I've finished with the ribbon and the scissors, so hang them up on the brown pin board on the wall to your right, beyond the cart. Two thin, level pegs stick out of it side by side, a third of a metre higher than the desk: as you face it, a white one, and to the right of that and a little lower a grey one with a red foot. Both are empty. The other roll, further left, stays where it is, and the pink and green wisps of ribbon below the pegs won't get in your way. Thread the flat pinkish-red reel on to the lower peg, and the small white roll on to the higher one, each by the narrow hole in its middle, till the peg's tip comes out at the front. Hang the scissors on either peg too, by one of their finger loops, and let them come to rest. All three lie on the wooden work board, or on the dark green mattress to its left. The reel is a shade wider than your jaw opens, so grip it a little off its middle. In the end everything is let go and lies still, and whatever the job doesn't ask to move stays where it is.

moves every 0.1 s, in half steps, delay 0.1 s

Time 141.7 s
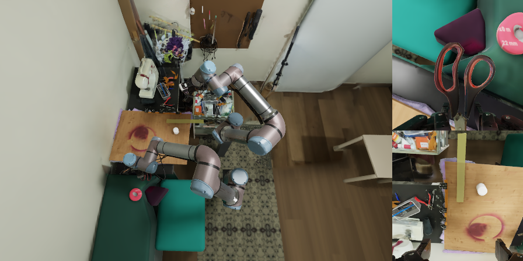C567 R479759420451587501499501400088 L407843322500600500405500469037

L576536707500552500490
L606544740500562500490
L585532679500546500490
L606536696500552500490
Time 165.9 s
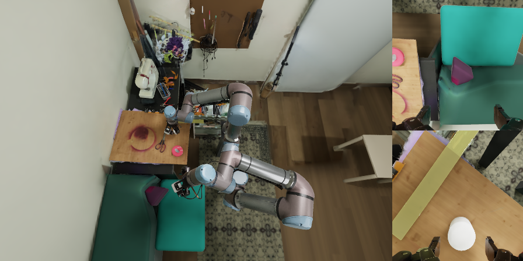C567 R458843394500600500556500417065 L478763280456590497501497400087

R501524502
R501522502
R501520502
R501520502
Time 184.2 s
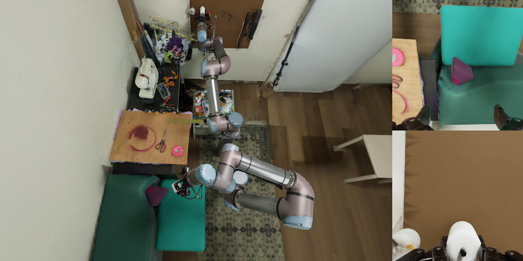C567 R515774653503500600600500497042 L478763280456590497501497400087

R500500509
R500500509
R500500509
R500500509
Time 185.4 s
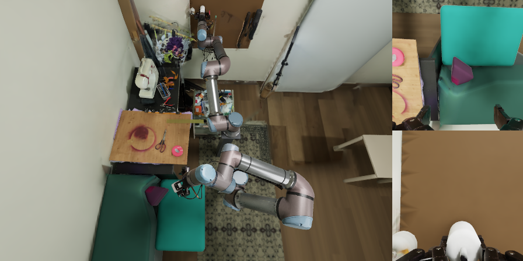C567 R515774656503500600600500497042 L478763280456590497501497400087

hold
hold
R500500500500500500521
R500500500500500500521
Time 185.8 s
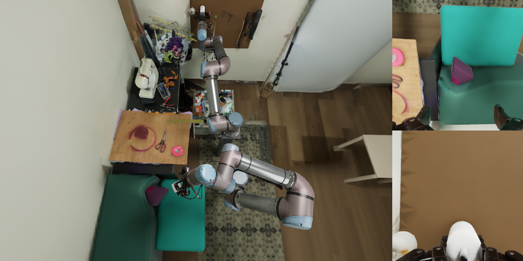C567 R515774656503500600600500497042 L478763280456590497501497400087

R500500500500500500521
R500500500500500500521
R500500500500500500521
R500500500500500500507
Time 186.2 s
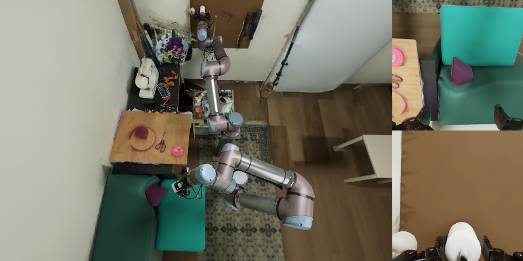C567 R515774656503500600600500497062 L478763280456590497501497400087

hold
hold
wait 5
R499476468500500500512
R499452435500500500512
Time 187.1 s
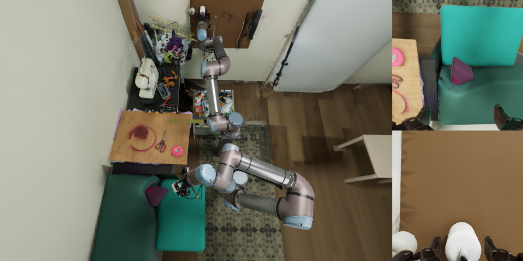C567 R515775656503500600600500497062 L478763280456590497501497400087

R498422398500500500525
R496394370503500501525
R494414391500500500520
R497436420500500500514
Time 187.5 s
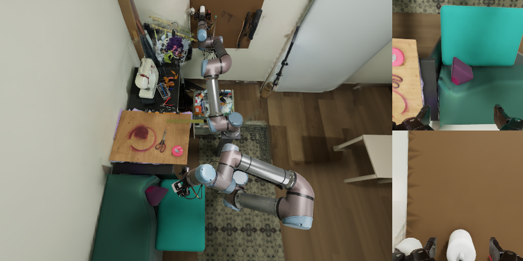C567 R515766645503500600600500497080 L478763280456590497501497400087

R497460451500500500508
R497478475
R498486486
R497490493
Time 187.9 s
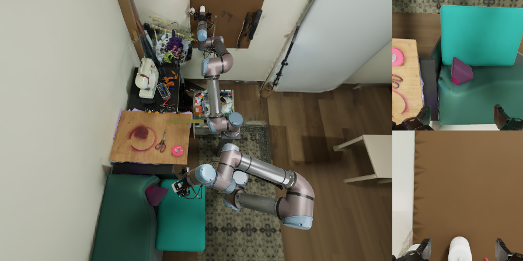C567 R515762639503501600600500497087 L478763280456590497501497400087

R498492495
R499494498
hold
hold
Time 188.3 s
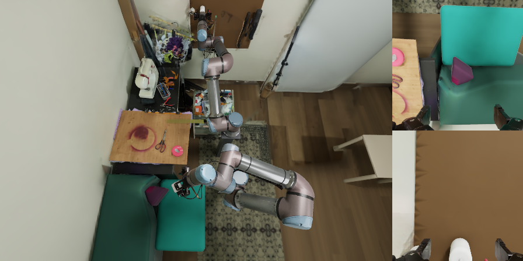C567 R515761639503500600600500497087 L478763280456590497501497400087

hold
hold
R489500496499498498500
R459494477494494492500
R411488444486486484500
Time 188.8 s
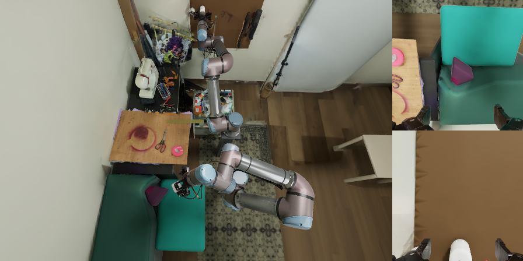C567 R514761638503500600600500497087 L478763280456590497501497400087

R355480399477476473500
R305474345468466459500
R333480365474470466500
R309482314469462457500
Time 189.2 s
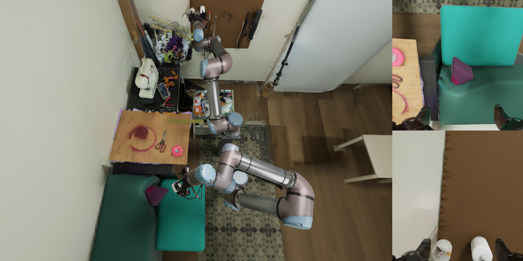C567 R496758626493510599599488508087 L478763280456590497501497400087

R360490355478470466500
R331496296472460458500
R373500336478468466500
R345508265473456455500
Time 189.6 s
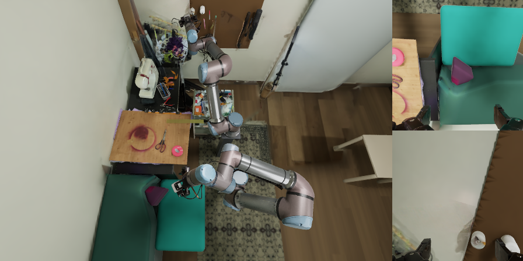C567 R477756606482522596594474524087 L478763280456590497501497400087

R384510311479464463500
R366524233474450452500
R402522288481460463500
R392540208476448452500
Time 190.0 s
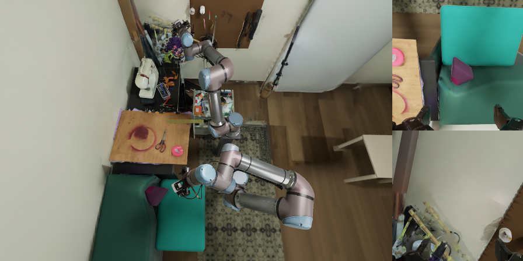C567 R461757580470535589582462542087 L478763280456590497501497400087

R423534271481458463500
R423556194478444451500
R449548262483456462500
R457572192480444452500
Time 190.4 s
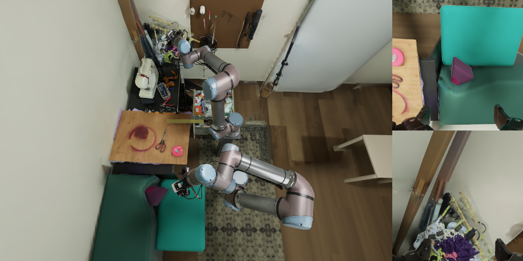C567 R451762548461549578565454561087 L478763280456590497501497400087

R475560261486456465500
R489584200484444455500
R499568270487456466500
R516590219486446458500
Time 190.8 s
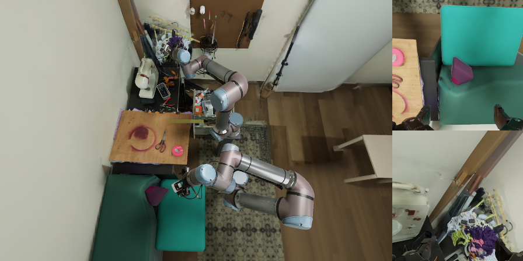C567 R448769516456560566542449575087 L478763280456590497501497400087

R518572288489458470500
R536592249488450464500
R531572311490462474500
R547588283490456469500
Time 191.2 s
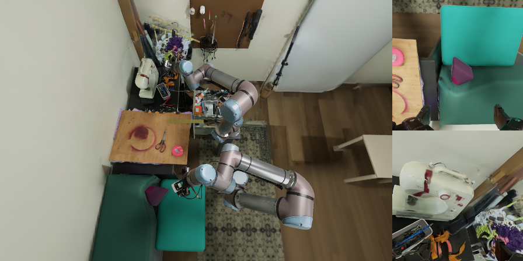C567 R450778488453570554519448583087 L478763280456590497501497400087

R557594281490454469500
R563594289490456469500
R556580328493462475500
R541558383494474483500
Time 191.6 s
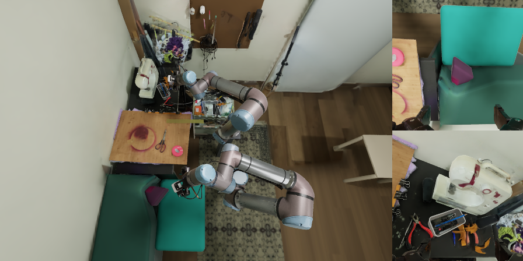C567 R456788463453577543498450587087 L478763280456590497501497400087

R528538430495484489500
R514522463498492495500
R507514481
R504508489
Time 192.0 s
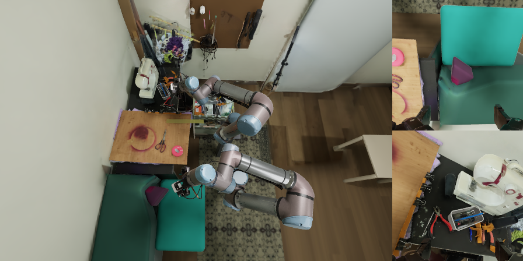C567 R459792455454580539490452587087 L478763280456590497501497400087

R502506495
R503504497
hold
hold
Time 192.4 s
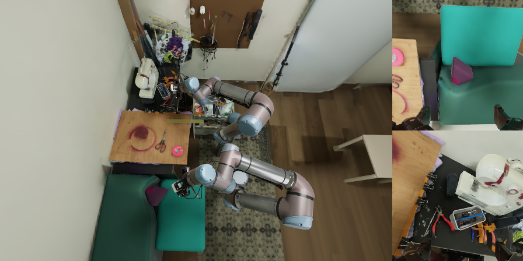C567 R460793454454580539490452587087 L478763280456590497501497400087

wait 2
R486510489498494496500
R454538453495476485500
R408580394491448467500
R367628323488418448500
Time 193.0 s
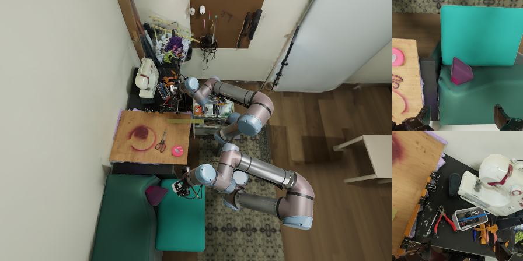C567 R457796451455582535483454587087 L478763280456590497501497400087

R386614341490426454500
R375650282490408443500
R412616329494430457500
R411652270491410447500
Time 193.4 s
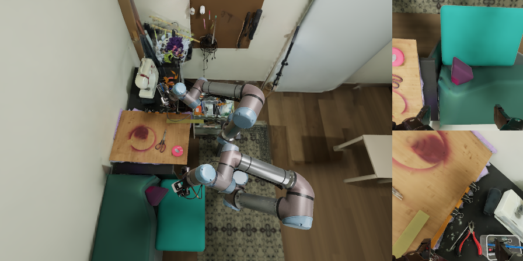C567 R442811429465592517446465577087 L478763280456590497501497400087

R439618321494432459500
R446652268493414450500
R463616321496434462500
R475640285495422456500
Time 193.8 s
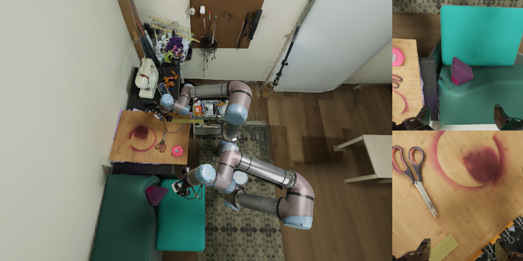C567 R434827405480598506419480555087 L478763280456590497501497400087

R492642282495422456500
R499612327497438464500
R506594357498450470500
R505560410498468481500
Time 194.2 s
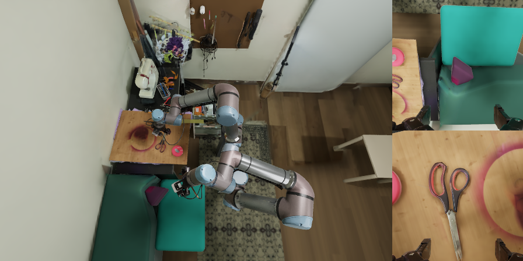C567 R433842382495600501405495530087 L478763280456590497501497400087

R504536446500482489500
R500520471500490496500
R500510485
R499504494
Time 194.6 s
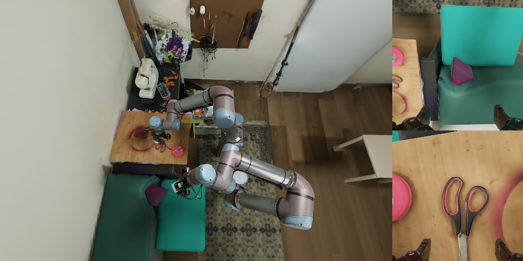C567 R434847376500600500403500522087 L478763280456590497501497400087

R497502497
hold
hold
hold
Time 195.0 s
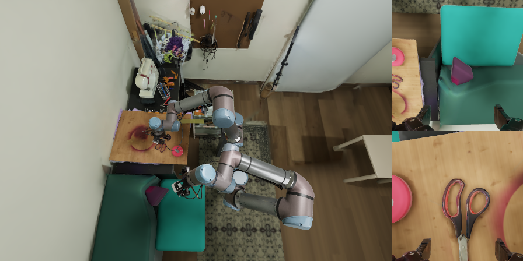C567 R433847375500600500402500522087 L478763280456590497501497400087

hold
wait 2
R501508502499500498471
R501516502499500498471
R499522503499500498471
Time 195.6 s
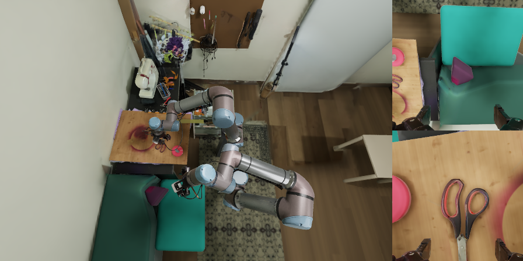C567 R433847375500600500402500522087 L478763280456590497501497400087

R499526503
R499526503500498500478
R501526502500498500494
R501526502
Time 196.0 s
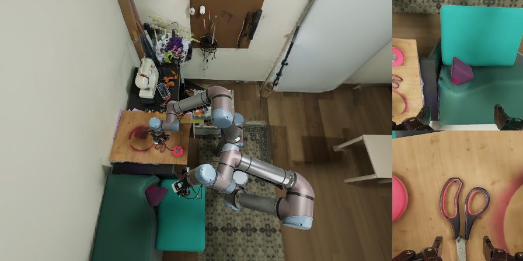C567 R433850375500600500402500521058 L478763280456590497501497400087

R501522502
R501520502
R501518502
R501518502
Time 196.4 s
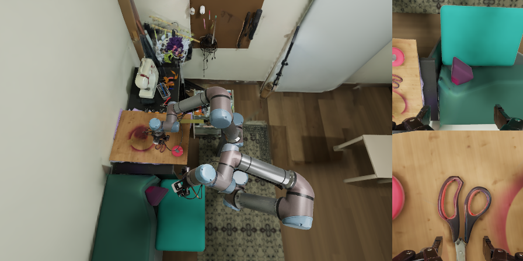C567 R432852375500600500402500521058 L478763280456590497501497400087

R503516501
R503516501
R503514501
R503512501
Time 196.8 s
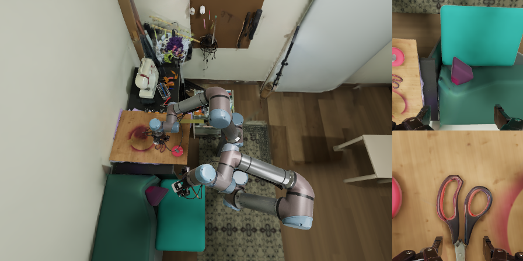C567 R432854375500600500402500521058 L478763280456590497501497400087

R503512501
R503512501
R503512501
R503510501
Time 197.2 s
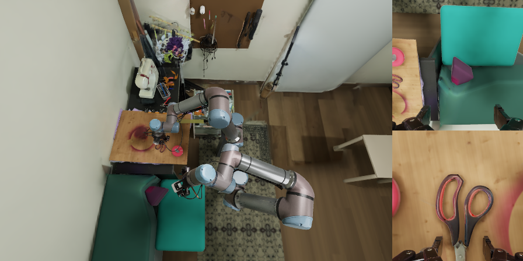C567 R432855376500600500402500521058 L478763280456590497501497400087

R503510501
R503510501
R503510501
R503510501
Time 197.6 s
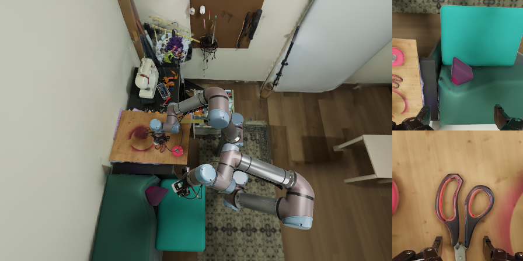C567 R432856376500600500402500521058 L478763280456590497501497400087

R503510501
R503508501
R503506501
R503506501500500500460
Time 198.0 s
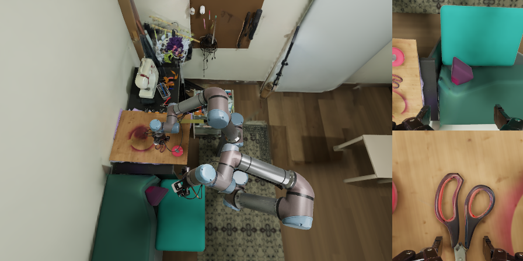C567 R432857376500600500402500521058 L478763280456590497501497400087

R503504501500500500460
R503504501500500500460
hold
R502500499500500500460
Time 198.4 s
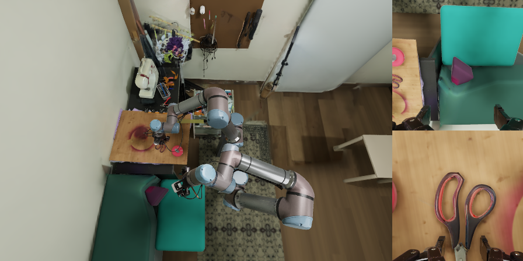C567 R432857376499600500402499521036 L478763280456590497501497400087

R500500500
R500500500500500500505
R500494500500500500505
R499494498500500500505
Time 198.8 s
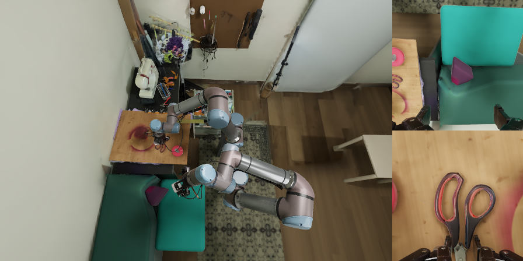C567 R433857376499600500402499521031 L478763280456590497501497400087

R499494498500500500505
R502462504501502502469
R504428509501504502464
R520400539502514510464
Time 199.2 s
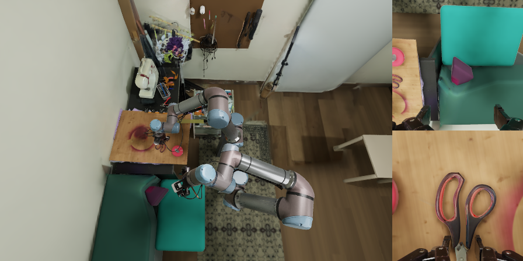C567 R433855376500600500402500521036 L478763280456590497501497400087

R535382568504526518464
R552378595504536524472
R566380613504542529487
R553408592504534524500
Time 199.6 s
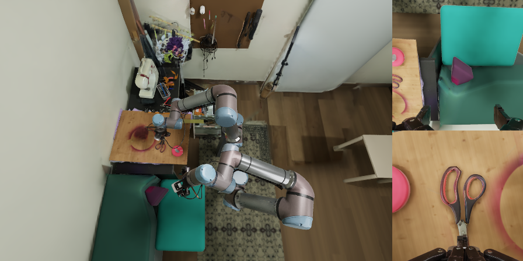C567 R437842384493600502405492531000 L478763280456590497501497400087

R557410597505536526500
R560410603506540528500
R567400615505544531500
R574394625506548532500
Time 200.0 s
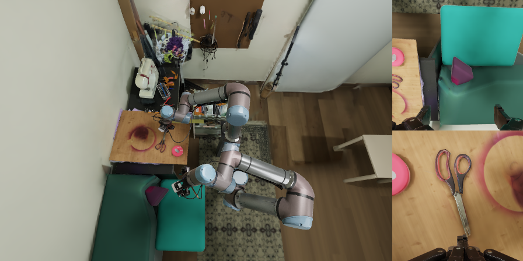C567 R444831397482598506413481546000 L478763280456590497501497400087

R558416599503538527500
R561414602505538526500
R563412605505540526500
R568402616505544531500
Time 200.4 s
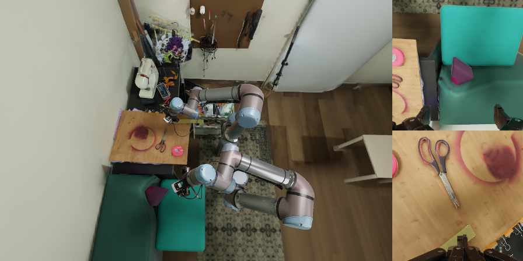C567 R452820410473595512425471559000 L478763280456590497501497400087

R574394625506546532500
R557416597505536526500
R561414600505538526500
R562410604505540526500
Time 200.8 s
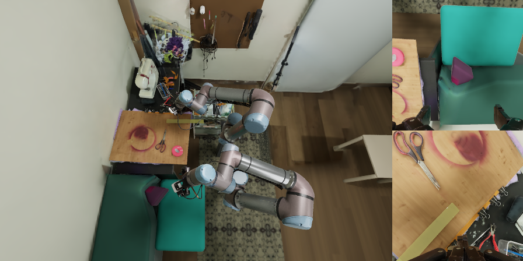C567 R460809423464591520440461570000 L478763280456590497501497400087

R568402616504544529500
R574394625506548532500
R578390629506548532500
R562416597505538526500
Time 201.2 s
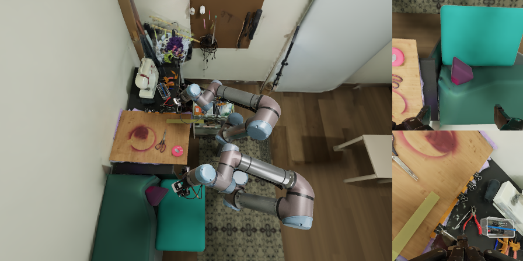C567 R468798438458586529459454579000 L478763280456590497501497400087

R562416599505538526500
R544440568504526518500
R530458548501518513500
R517474528501510508500
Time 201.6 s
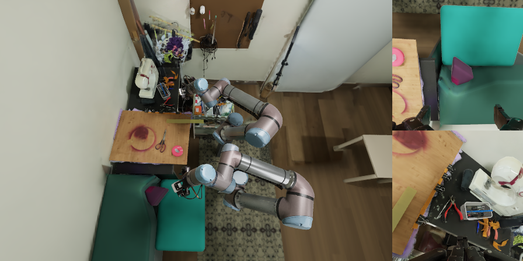C567 R474789448455581536475449582000 L478763280456590497501497400087

R508484514500504504500
R504490505
R503494501
R502496499
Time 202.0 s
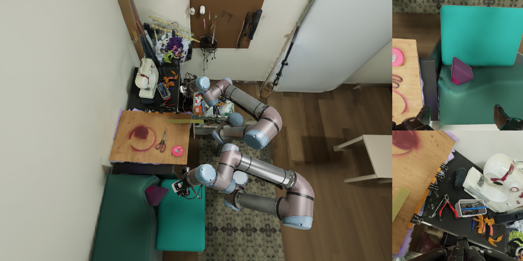C567 R475787450454580537477449583000 L478763280456590497501497400087

hold
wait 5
R489506494499498498500
R465520481496488491500
R429542455492472482500
